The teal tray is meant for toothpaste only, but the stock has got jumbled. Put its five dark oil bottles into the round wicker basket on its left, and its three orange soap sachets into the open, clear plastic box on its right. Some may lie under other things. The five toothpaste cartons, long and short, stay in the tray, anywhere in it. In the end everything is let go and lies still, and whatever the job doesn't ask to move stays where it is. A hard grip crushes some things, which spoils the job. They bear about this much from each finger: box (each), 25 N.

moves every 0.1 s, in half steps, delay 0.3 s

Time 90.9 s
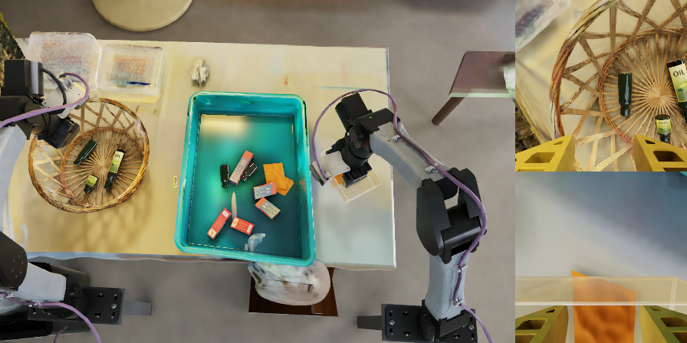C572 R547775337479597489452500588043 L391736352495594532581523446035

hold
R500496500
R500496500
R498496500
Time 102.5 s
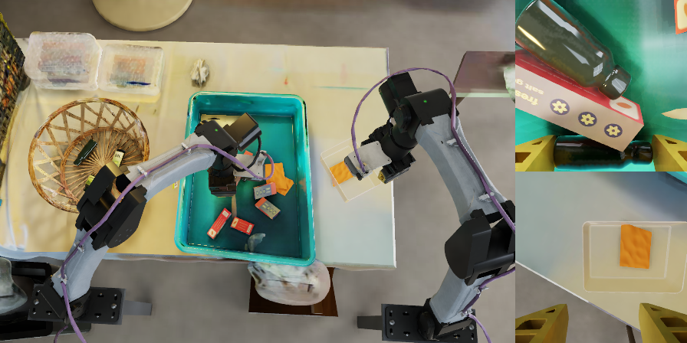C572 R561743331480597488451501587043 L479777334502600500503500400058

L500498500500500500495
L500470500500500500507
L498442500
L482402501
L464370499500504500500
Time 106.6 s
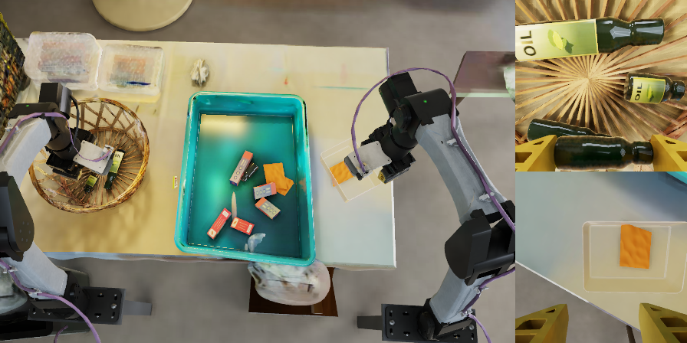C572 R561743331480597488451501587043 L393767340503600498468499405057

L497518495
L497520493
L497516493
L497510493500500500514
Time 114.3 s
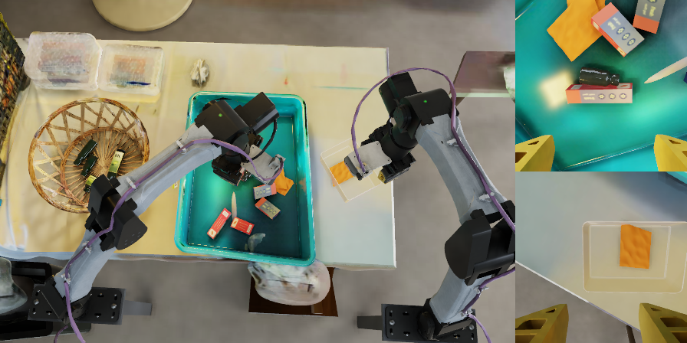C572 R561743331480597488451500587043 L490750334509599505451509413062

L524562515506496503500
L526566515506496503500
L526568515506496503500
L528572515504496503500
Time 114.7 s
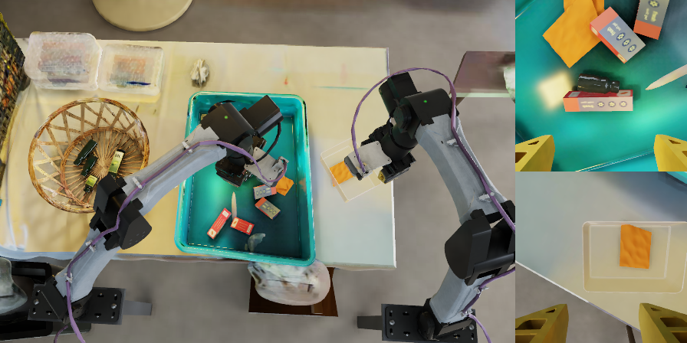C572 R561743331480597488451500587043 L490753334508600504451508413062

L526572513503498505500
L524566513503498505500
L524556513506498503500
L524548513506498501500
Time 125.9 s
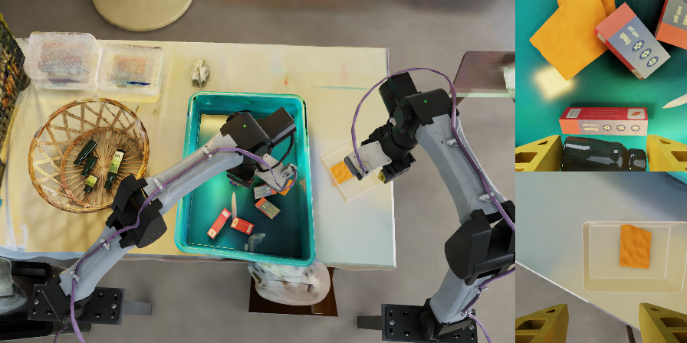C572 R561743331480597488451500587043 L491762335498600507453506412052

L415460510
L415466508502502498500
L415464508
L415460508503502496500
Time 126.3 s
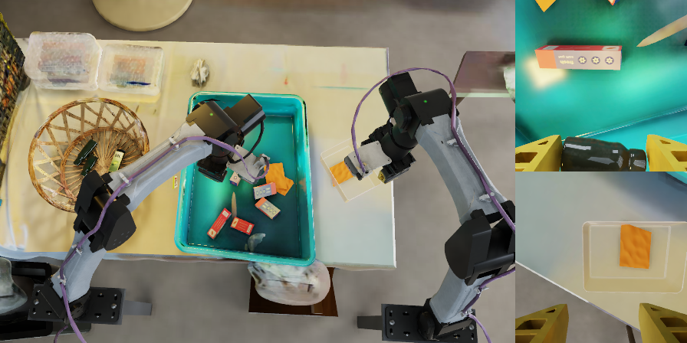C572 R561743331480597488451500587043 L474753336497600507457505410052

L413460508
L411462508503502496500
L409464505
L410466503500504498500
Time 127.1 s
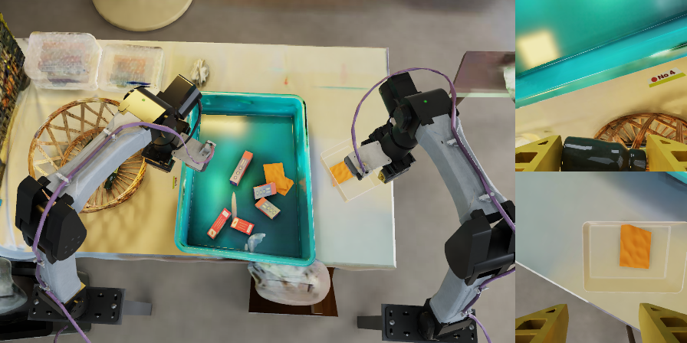C572 R561743331480597488451500587043 L448746340497600507462506408052

L410480493496504499500
L412482491
L410486491496506497500
L409490487496506499500
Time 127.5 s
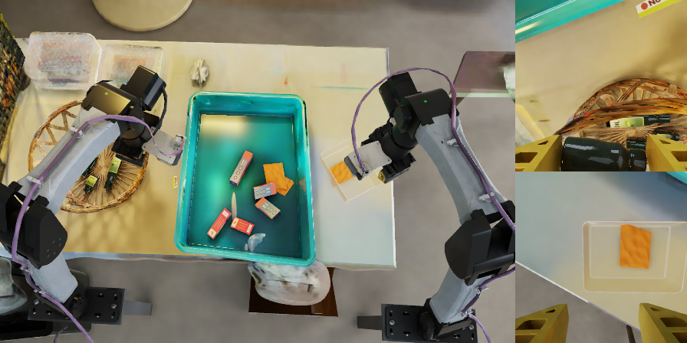C572 R561743331480597488451500587043 L433743341496600507465505406052

L410490489496506497500
L414494490496506497500
L414496490496508497500
L418508491499508496500
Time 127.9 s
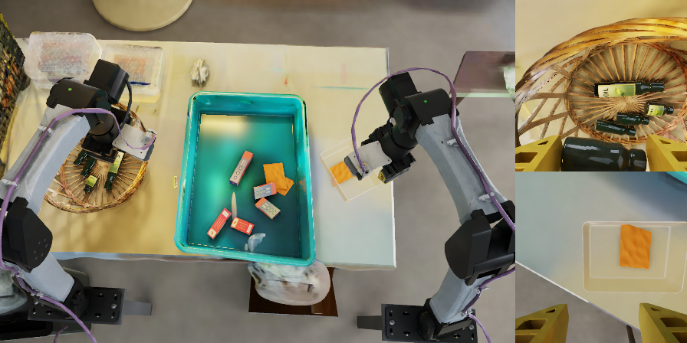C572 R561743331480597488451500587043 L416742343495600506468505405052

L422516493499508496500
L432534493501508496500
L443546497501508494500
L462564497501510494500
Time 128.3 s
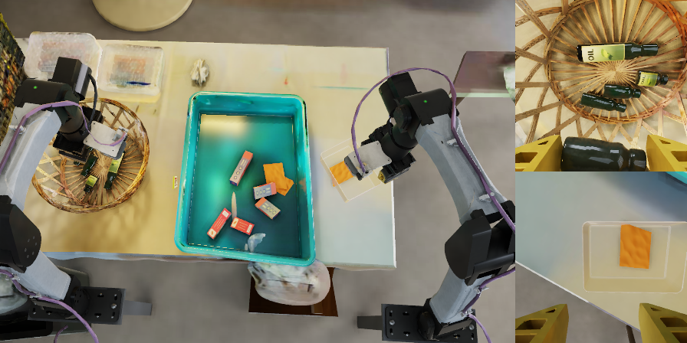C572 R561743331480597488451500587043 L403743343494600505470503404052

L475570501503510494500
L491552504505510495500
L499550506503508494500
L501550506503506494500
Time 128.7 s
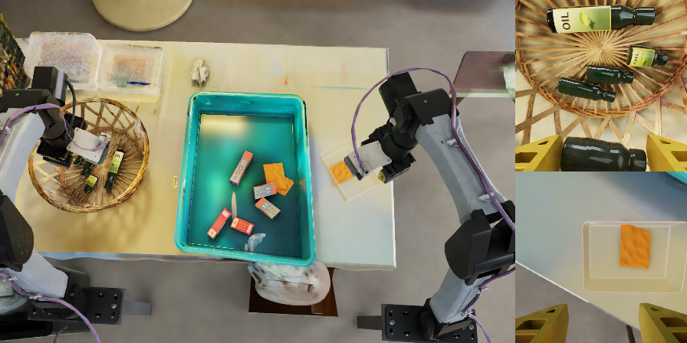C572 R561743331480597488451500587043 L392752342494600503471501404052

L502558498499504494500
L501554494497504493500
L503550496497504493500
L503546496495504493500
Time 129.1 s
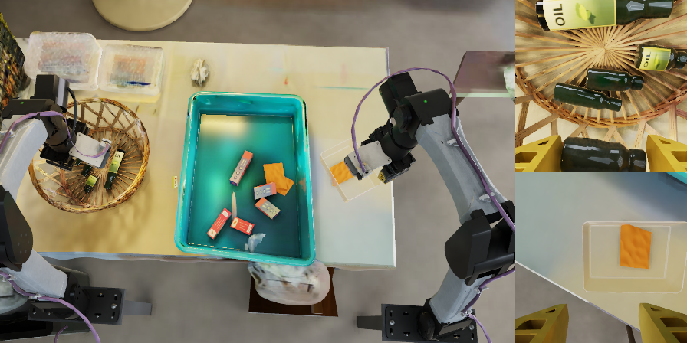C572 R561743331480597488451500587043 L391758343494600507469504405052

L503544494495504495500
L504542491493504495500
L502540488493504495500
L502538488493504495500
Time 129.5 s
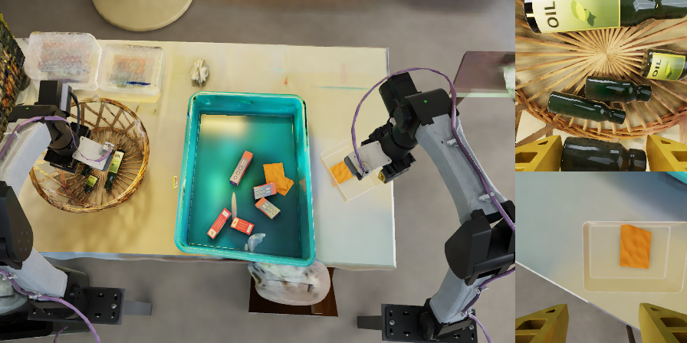C572 R561743331480597488451500587043 L391763343494599508469506405052

L503540486493504495500
L503536486491504494500
L503530486491504494500
L503524486493504495500
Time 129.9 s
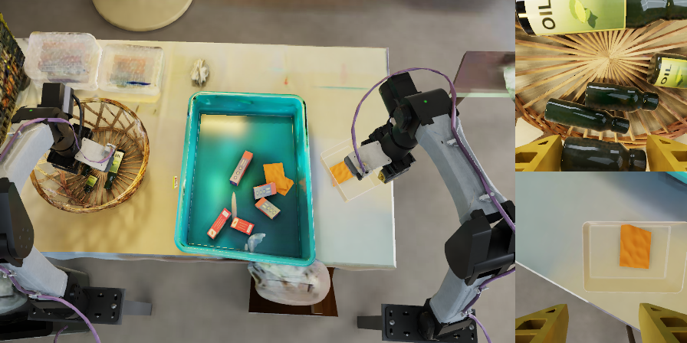C572 R561743331480597488451500587043 L391766344494599509469506405052

L503520486493504495514
L503520484493504495512
L503518484491504494507
L503518484491504494500
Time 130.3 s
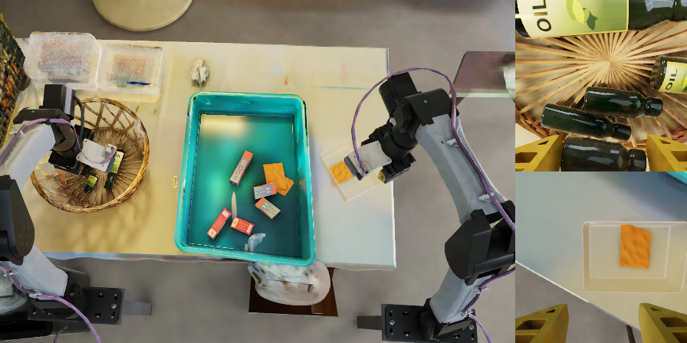C572 R561743331480597488451500587043 L391768344494599509469506405054

L504512489493504497500
L504508491
L503502493
L501502494
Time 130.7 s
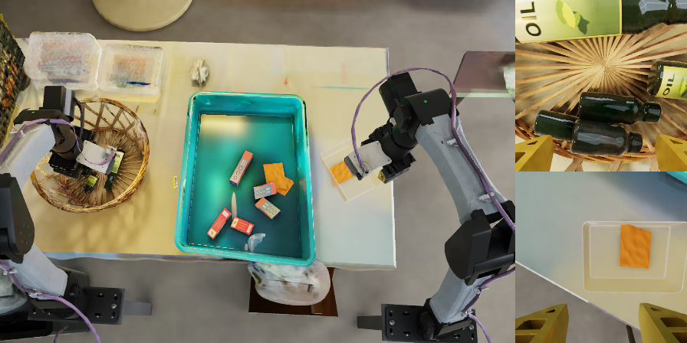C572 R561743331480597488451500587043 L391769343495600507468505405064

L501502494
L501502494
L501500494
L501500494
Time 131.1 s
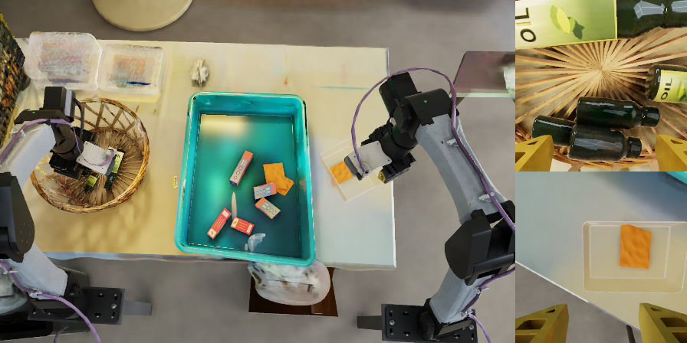C572 R561743331480597488451500587043 L392770343496600506467504406064

L501500494
L501500494
L501500496
L499500496
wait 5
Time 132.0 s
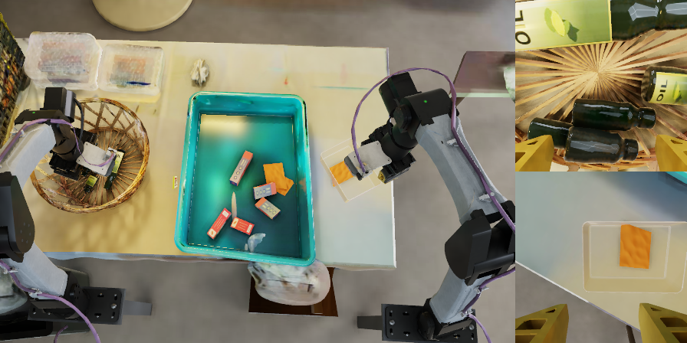C572 R561743331480597488451500587043 L392770342496600505467503406064

R477502504499514496500 L500472500
R454506506497528493500 L500448500
R446508508498540491500 L499418504
R439510511498542491500 L499390514508498500500
R452514517500540492500 L499386516510498500500
R459516523500542490500 L499380508510500500500
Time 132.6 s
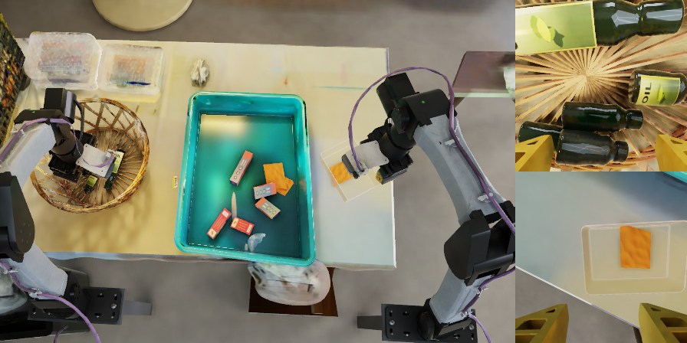C572 R557742330480597488460503591043 L392768340496600500467499406064

R461520525500544490500 L500378502508500500500
R461520525500540490500 L500384500508500500500
R457520524500544490500 L500382498508500500500
R455520524500548490500 L499378494508500500500
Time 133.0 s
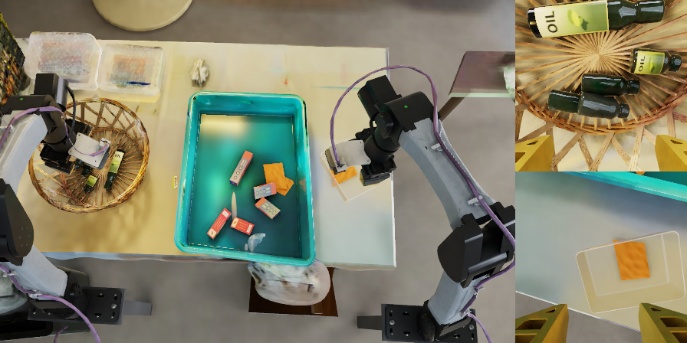C572 R552742329481598490475505597043 L392757342496600502467500406064

R463520524502538490500 L499400494508500500500
R461520523502542490500 L500428492506500499500
R459520525502546490500 L500454490
R450520525502554488500 L499462496508500500500
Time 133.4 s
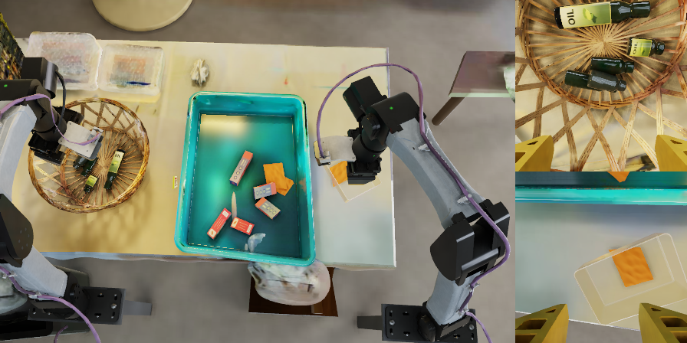C572 R545743330482598492498508600043 L392742344496600503467502406064

R447520524502556488500 L499462504510500500500
R448522525502558490500 L499464508512500500500
R450522525502560490500 L499464508512500500500
R452522526504562491504 L499468508512500500500
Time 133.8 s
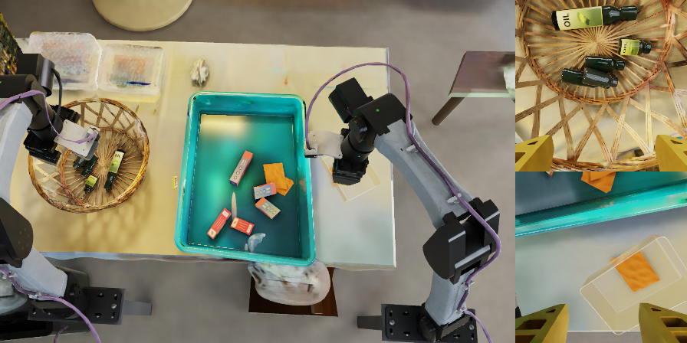C572 R541743330484599494517509598043 L392741341496600500467498406064

R450522525504562491500 L499474504510500500500
R449522523506560491500 L500484502506500499500
R448522525506560491500 L500496502
R448522527506560491500
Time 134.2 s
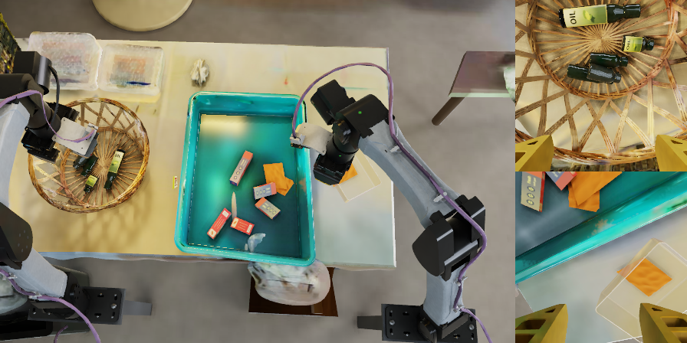C572 R534744331486599496543509590045 L392737342496600503467502406064

R448524527506562491500
R449526523506562491505
R452528519504562491505
R450530517504562491500
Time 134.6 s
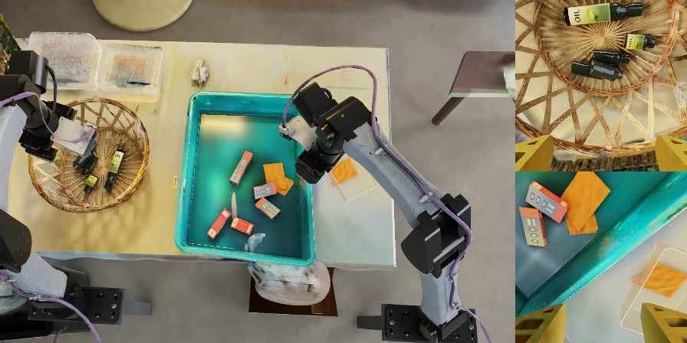C572 R527745332488599500566508574046 L391736342496600505467504406064

R450534517504562491500
R451540513502562490500
R451546513502560490500
R453556513502554490500
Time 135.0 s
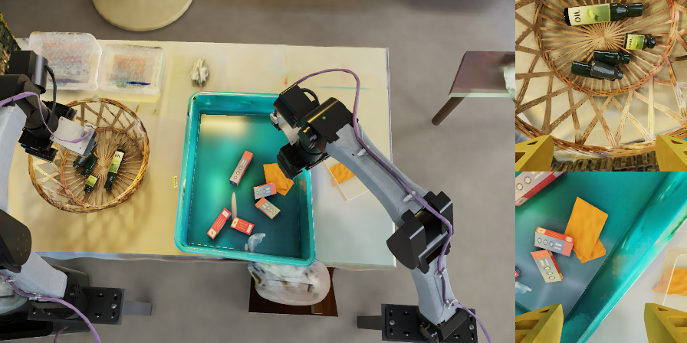C572 R519746334489599504585507553050 L391736342497600505467504406064

R459560513502546490500
R467560512502536488500
R479546512504526491500
R486542512504516491500
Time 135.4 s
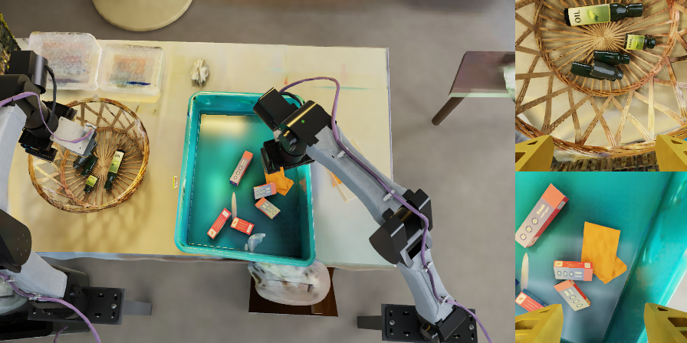C572 R511751336490599506596507529050 L392736342497600505467504406064

R492542511504508491500
R490546512506504491500
R490548512506502491500
R487548514505502493500
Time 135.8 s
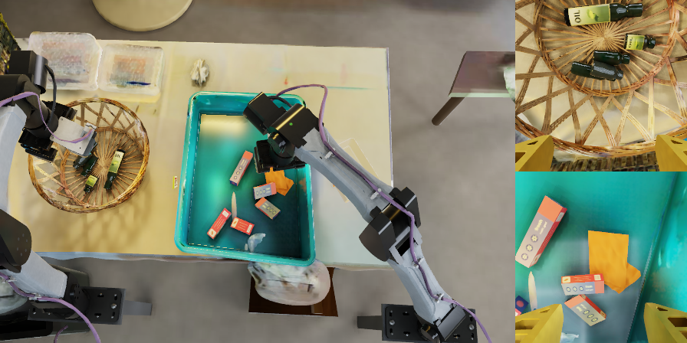C572 R508755336492600506598507516050 L392736342497600505467504406064

R485552513505500493500
R485556513505500493500
R485554513505500493500
R488548512505500493500
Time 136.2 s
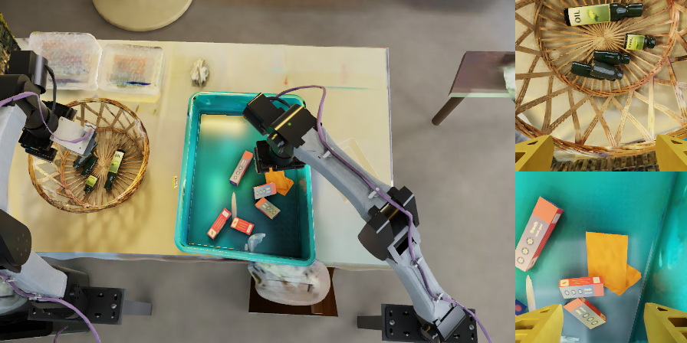C572 R508756336493600506599506515050 L392736342497600505467504406064

R488544508505500493500
R490542508505500493500
R490540508505500493500
R491538506505500493500
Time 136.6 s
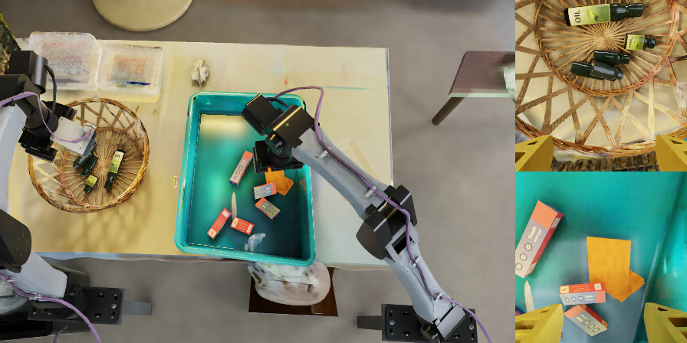C572 R507758337493600506599506515050 L392736342497600505467504406064

R491538506505500493500
R493534505503500493500
R497526506503500494500
R501510506
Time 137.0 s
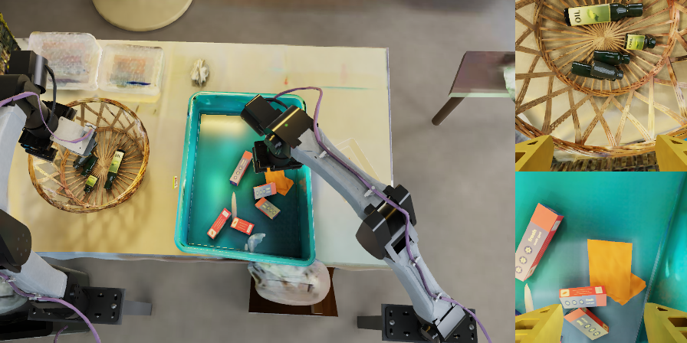C572 R506760337494600507599505515050 L392736342497600505467504406064

R501496506
R502494502
R502494500
R502494500
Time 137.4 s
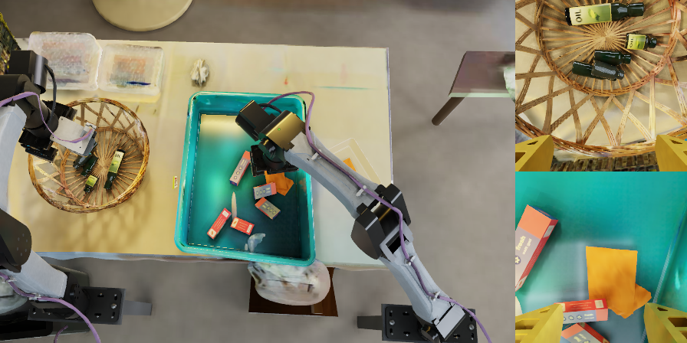C572 R506764338497600508599502515050 L391736342497600506467504406064

R500492500
R500492500
R500492500
R500492500
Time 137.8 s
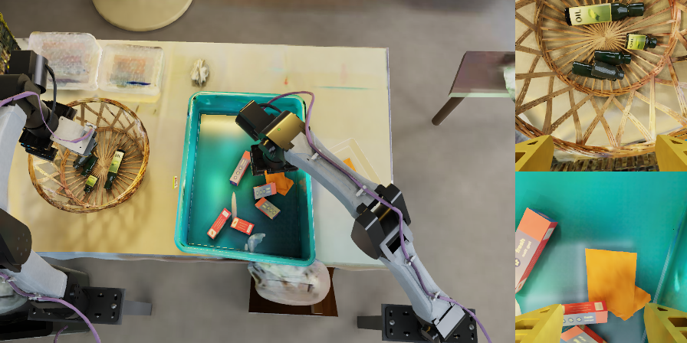C572 R506765338497600508599502515050 L391736342497600505467504406064

R500492500
R500492502
R500494502
R500494500
R500494500
R500494500
R500494500
R500494500
R500500500498500500500
R502506500
R500508500
R504512501496500497500
R506518501494500497500
R508522501495500495500
R508526500493500495500
R508532500491500492500
R508534500491500492500
R511542498489500492500
R516550493488500490500
R516548493488500490500
R515550495490500490500
R515552495490500490500
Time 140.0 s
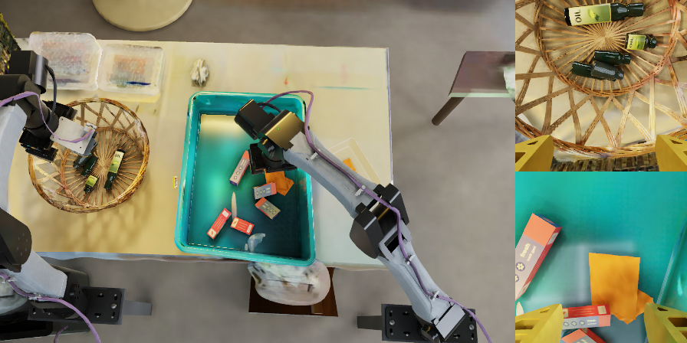C572 R505765339496600509599502515050 L391736342497600505467504406064

R515550495489500492500
R515556495489500492500
R515562495489500492500
R513560496491500492500
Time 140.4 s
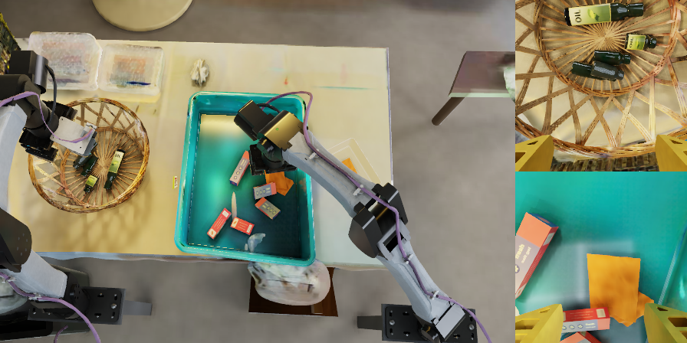C572 R505766339497600508599502515050 L392736342497600505467504406064

R510560500493500495500
R508558501493500495500
R508556501493500495500
R507554503495500495500
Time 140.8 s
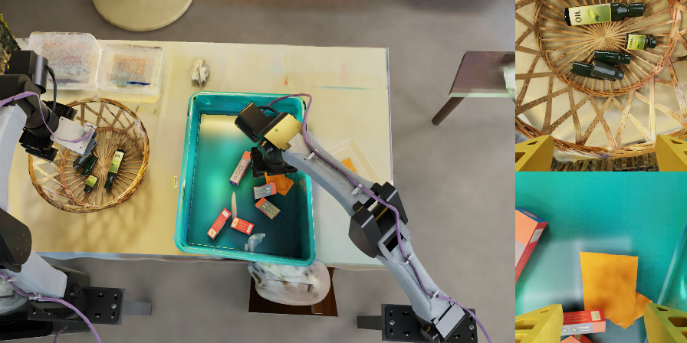C572 R506769338499600506599500515050 L392736342497600505467504406064

R508560501493500495500
R510560500493500495500
R508560500493500495500
R506562499493498495500
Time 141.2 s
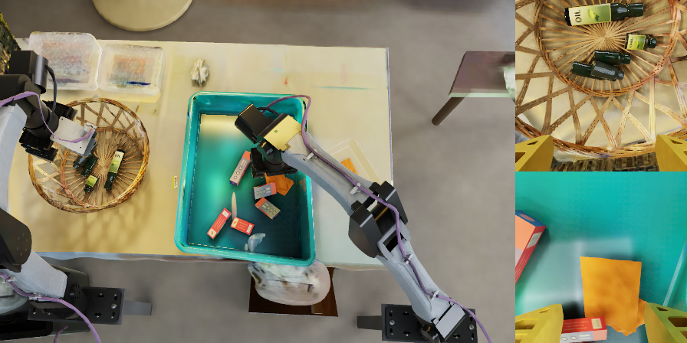C572 R506771338499600506599500515050 L391736342497600505467504406064

R502558498493498495500
R505556497493498495500
R507552495493498493500
R507548495493498495500
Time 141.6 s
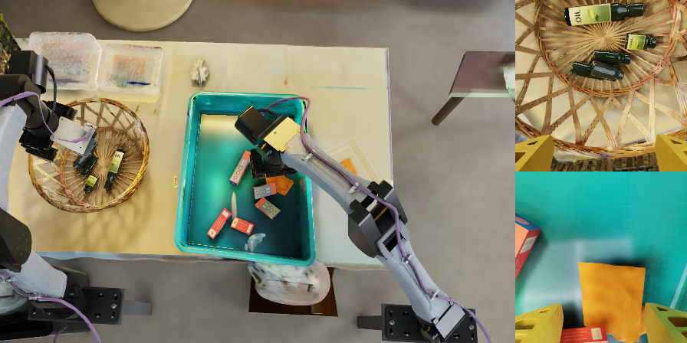C572 R506773338498600507599501515050 L391736342497600505467504406064

R507546495493498495500
R507546495493498493500
R507544493491498492500
R507540493493498495500
